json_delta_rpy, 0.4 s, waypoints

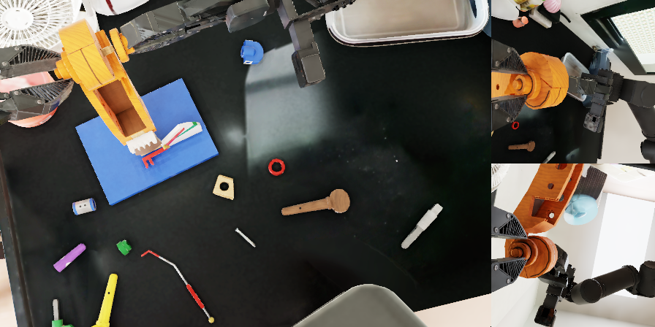R 477 -3 330, 9 100 1, -19 1 98, 24. L 476 95 329, -3 -87 -49, -100 2 2, 29. Camera 190 1 928, 16 -8 -98, -46 -89 0

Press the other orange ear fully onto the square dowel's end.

{"right": {"position": {"x": -1.4, "y": 2.2, "z": 3.0}, "rotation": {"roll": 0.0, "pitch": -0.1, "yaw": -0.3}, "grip": 0.00}, "left": {"position": {"x": 0.1, "y": 0.3, "z": 0.1}, "rotation": {"roll": 0.6, "pitch": 0.5, "yaw": -0.1}, "grip": 0.26}}
